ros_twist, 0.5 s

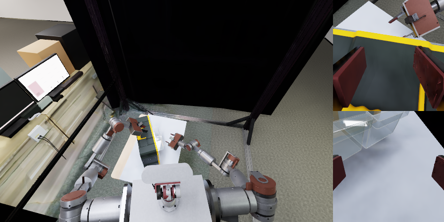R 668 -42 111, 67 52 -53, 72 -61 32, 83. L 615 166 370, 26 -63 -73, -92 -39 0, 45. Camera -121 0 1387, 67 -2 -74, -6 -100 -3

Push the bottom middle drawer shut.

right_twist: {linear: {x: 0.049, y: 0.028, z: 0.016}, angular: {x: -0.42, y: -0.42, z: 0.15}}
right_gripper: {position: 0.084}
left_twist: {linear: {x: 0.000, y: 0.000, z: 0.000}, angular: {x: 0.00, y: 0.00, z: 0.00}}
left_gripper: {position: 0.046}
